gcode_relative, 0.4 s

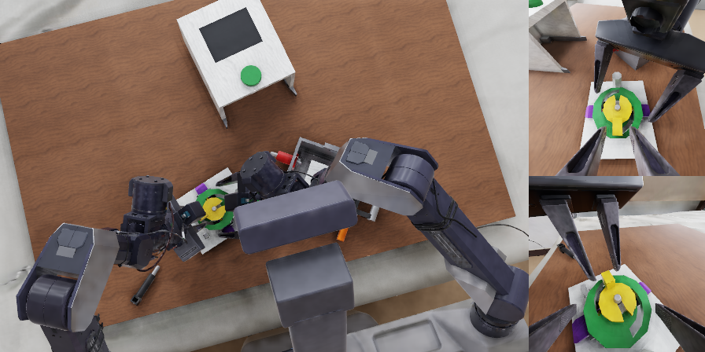R 281 79 76, 16 69 -70, 97 -22 0, 93. L 274 129 99, 13 -47 -87, -96 -28 0, 28. Camera 136 39 1342, 15 -4 -99, -28 -96 0

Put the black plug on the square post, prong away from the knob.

T1 G91 G1 X-4.6 Y-45.4 Z26.9 A-3.9 B3.4 C-3.5 S94.5
T2 G91 G1 X-16.0 Y23.3 Z16.2 A6.8 B3.4 C5.3 S29.2
